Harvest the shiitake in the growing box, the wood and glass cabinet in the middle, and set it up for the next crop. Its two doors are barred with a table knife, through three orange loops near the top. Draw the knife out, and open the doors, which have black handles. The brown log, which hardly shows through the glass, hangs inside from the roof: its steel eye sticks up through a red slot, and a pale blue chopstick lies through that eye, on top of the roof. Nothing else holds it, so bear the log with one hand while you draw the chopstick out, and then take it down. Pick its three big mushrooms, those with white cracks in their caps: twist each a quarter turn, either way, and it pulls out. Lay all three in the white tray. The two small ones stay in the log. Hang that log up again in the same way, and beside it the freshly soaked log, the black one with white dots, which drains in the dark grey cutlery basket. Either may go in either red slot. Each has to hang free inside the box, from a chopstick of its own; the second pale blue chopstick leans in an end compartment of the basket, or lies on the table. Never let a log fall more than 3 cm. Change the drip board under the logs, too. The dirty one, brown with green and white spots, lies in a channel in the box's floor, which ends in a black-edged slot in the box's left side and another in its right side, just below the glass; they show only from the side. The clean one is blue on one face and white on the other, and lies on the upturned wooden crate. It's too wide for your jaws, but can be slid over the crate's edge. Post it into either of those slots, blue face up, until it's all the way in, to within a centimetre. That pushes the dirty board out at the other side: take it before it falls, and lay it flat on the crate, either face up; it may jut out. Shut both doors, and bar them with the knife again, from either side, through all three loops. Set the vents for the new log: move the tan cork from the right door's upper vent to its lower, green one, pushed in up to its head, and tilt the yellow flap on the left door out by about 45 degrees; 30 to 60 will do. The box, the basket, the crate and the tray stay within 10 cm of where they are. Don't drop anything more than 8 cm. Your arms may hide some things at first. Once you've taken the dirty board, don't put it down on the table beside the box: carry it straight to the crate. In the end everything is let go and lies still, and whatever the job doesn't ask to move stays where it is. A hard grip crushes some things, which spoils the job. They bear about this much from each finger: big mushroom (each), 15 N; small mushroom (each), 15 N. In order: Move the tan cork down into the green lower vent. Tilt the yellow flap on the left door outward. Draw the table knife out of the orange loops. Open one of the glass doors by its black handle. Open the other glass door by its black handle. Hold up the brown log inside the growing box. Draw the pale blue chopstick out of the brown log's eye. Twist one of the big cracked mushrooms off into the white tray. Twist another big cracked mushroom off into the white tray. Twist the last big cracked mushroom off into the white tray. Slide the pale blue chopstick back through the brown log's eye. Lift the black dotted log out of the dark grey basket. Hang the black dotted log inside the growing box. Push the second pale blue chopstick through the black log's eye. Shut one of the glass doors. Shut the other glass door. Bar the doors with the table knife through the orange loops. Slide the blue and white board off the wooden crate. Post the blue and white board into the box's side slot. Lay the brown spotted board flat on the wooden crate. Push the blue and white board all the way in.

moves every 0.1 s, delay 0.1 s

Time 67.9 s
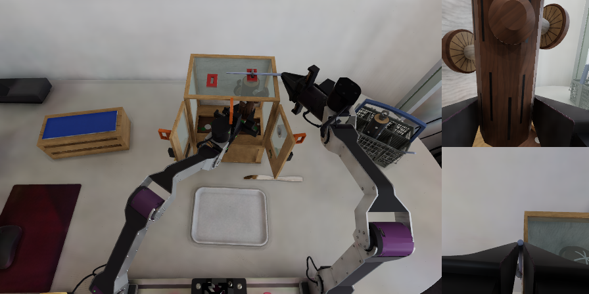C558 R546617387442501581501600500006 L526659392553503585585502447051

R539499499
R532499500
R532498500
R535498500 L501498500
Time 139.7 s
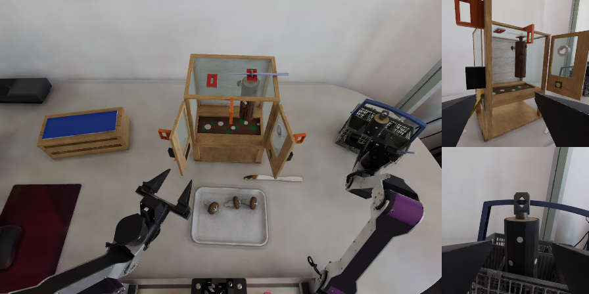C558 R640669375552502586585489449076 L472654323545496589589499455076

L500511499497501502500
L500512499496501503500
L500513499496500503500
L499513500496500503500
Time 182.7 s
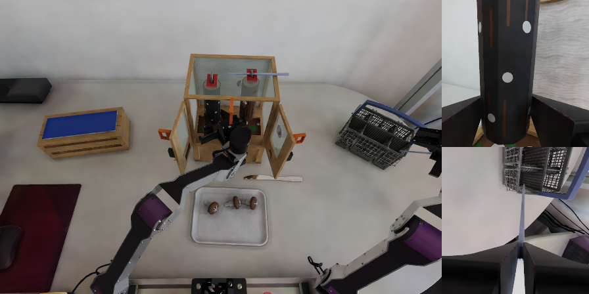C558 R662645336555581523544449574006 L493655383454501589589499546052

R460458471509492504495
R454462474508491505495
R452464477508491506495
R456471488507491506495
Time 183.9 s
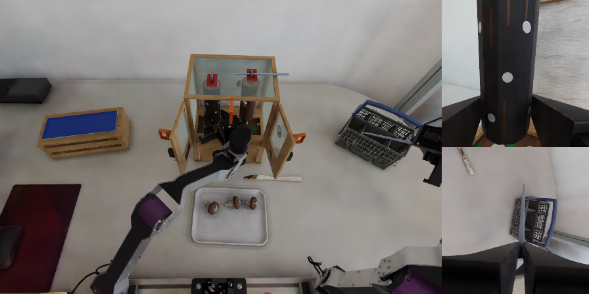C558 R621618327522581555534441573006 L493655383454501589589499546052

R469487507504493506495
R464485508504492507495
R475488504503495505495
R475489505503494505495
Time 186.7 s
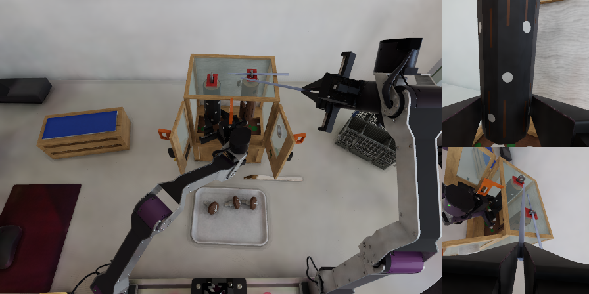C558 R549602356449556565521435573006 L493655383454501589589499546052

R484512515499498502495
R484511514
R487512512499499501495
R493509507
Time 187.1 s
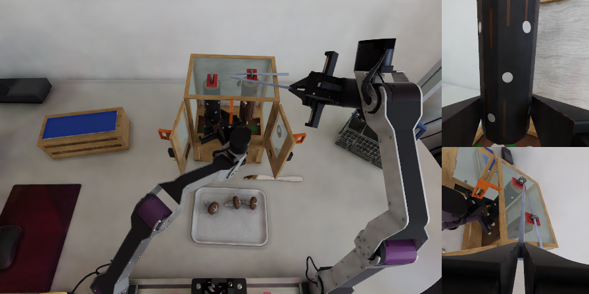C558 R543606361445555563520435573006 L493655383454501589589499546052

R495507505
R494505505
R493506505
R494506506
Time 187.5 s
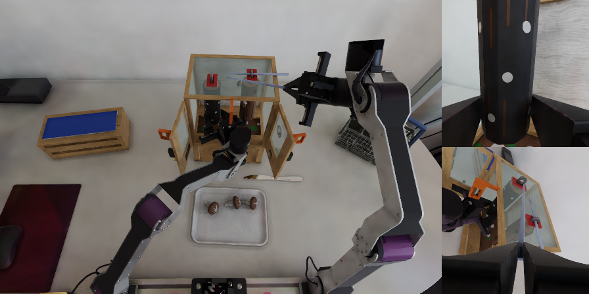C558 R540607363445555563519435574006 L493655383454501589589499546052

R495506505
R494506505
R494505505
R496504503
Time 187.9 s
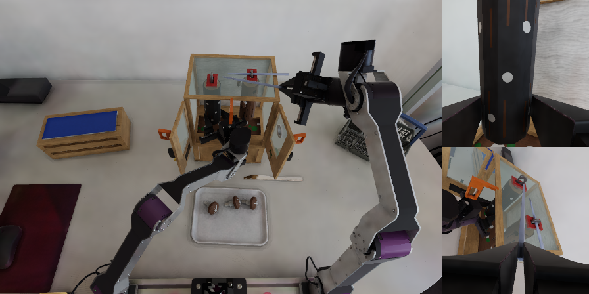C558 R538609365445555563519435574006 L493655383454501589589499546052

R499503501
hold
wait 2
R497502501
R494503501
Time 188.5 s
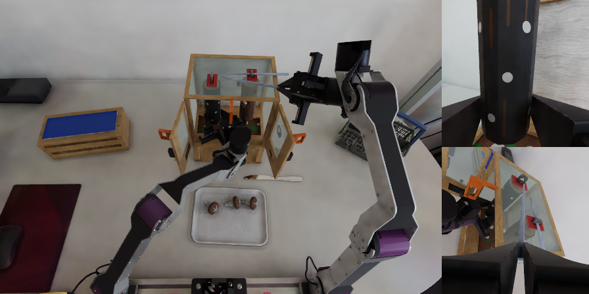C558 R538610366445555563520436574006 L493655383454501589589499546052

R495502500
R496503501
R495503502
R495502501
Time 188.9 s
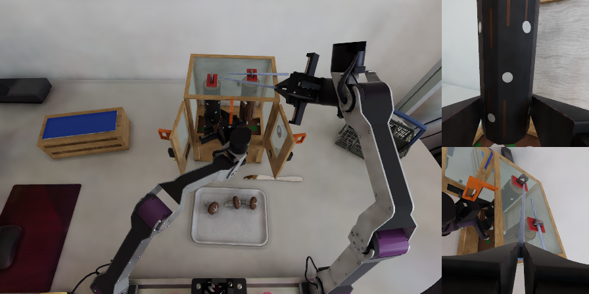C558 R536611366445555563520436574006 L493655383454501589589499546052

R495503500
R494503501
R495503501
R495501501
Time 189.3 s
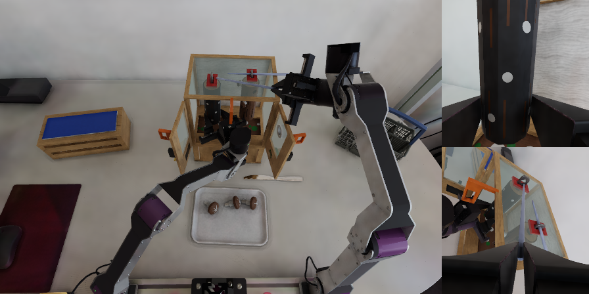C558 R534611367445555563520436574006 L493655383454501589589499546052

R495502503
R493502503
R492502504
R494501503
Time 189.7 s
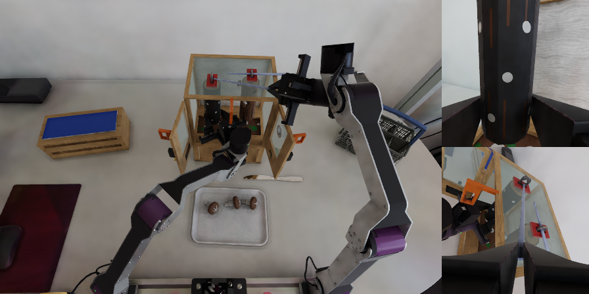C558 R532613367445556562520436575006 L493655383454501589589499546052

R494500503
R494500503
R493501503
R492502503
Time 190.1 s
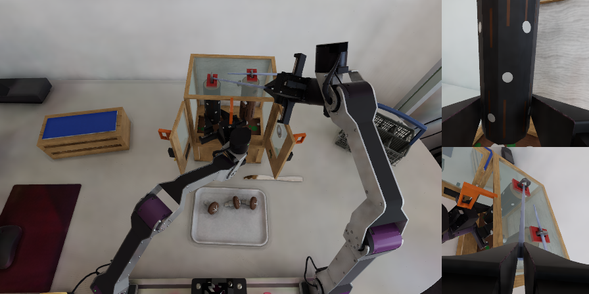C558 R529613368445556562520436574006 L493655383454501589589499546052

R494501503
R494501503
R494501503500500501495
R493502503
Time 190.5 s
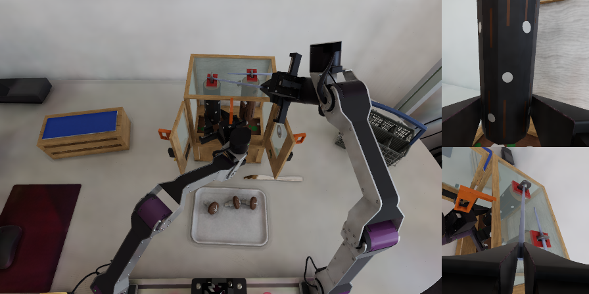C558 R527613369445555562520436574006 L493655383454501589589499546052

R493502503
R492502503
R494501503
R494501503
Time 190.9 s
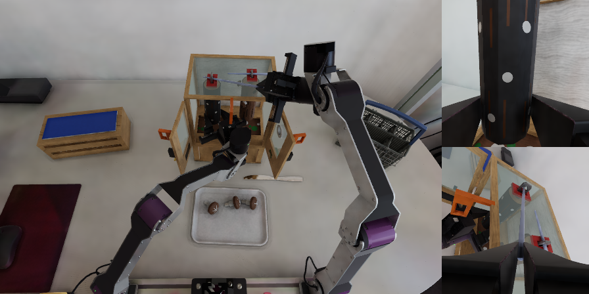C558 R524614370444555562520436575006 L493655383454501589589499546052

R494501503500500501495
R492501503
R492502503
R492501503
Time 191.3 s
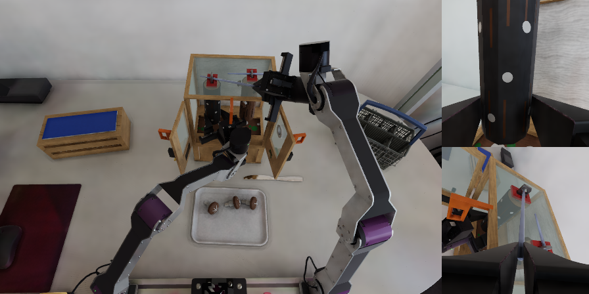C558 R522614371444555562520436575006 L493655383454501589589499546052

R494501503500500501495
R494501503 L499501501
R494501503 L499501501
R492502503 L500502500
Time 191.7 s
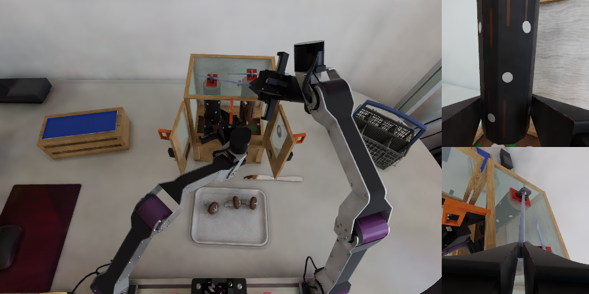C558 R520614372443554562521437574006 L493655383454501589589499546052

R492501503501500501495 L500503500
R492502503 L499503500
R495502502 L499503500
R497502501 L499503500
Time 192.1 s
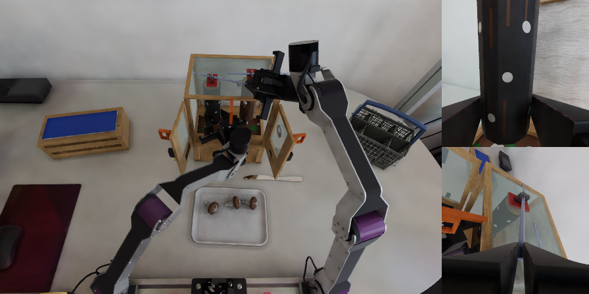C558 R517614373443553563521436574006 L493655383454500589589499546052

L499503500
L499503500
L499503500
L499503500
L499503500
R500500500 L500500500
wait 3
R500498500500500500514
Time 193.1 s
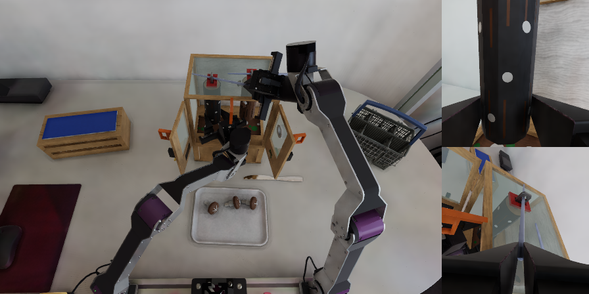C558 R516615373443553562521436574006 L493655383454500589589499546052

R500497500500500500514
R503495497500500500509
R505494494
R508491491 L500503501
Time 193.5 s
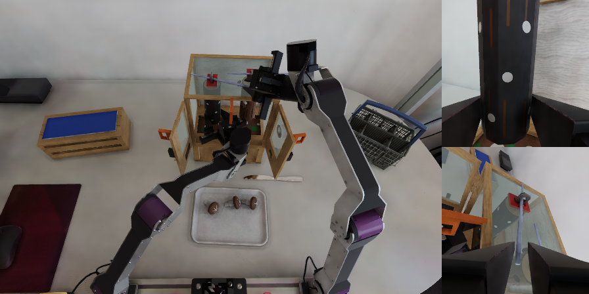C558 R516614373443554562521436574018 L493655383454501589589499546052

R509488489 L500505501
R509490491 L500505501
R506492492 L500506500
R506493492 L501506500
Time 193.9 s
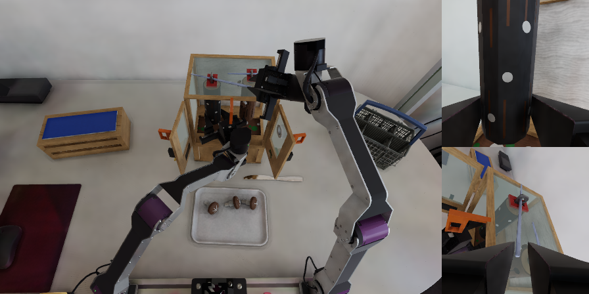C558 R519611370443553563522436574018 L493655383454500589589498546052

R506494493 L500507500
R506494494 L500508500
R505494494 L500508500
R505494493 L500509500
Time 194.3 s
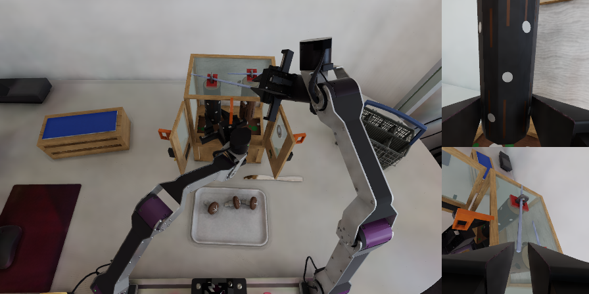C558 R521610368443554563522437574018 L493655383454500589589498546052

R504494494 L500509500
R503496496 L500509500
R501498498 L500509500
R501499498 L499509500
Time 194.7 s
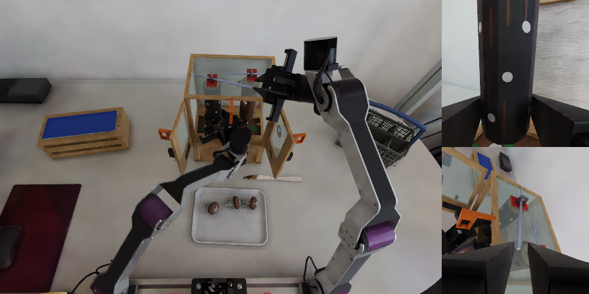C558 R522608367443554563522437574018 L493656383455500589589498545052

R501499498 L499508500
R501498498 L499507500
R500498499 L499507500
R500498499 L499507500
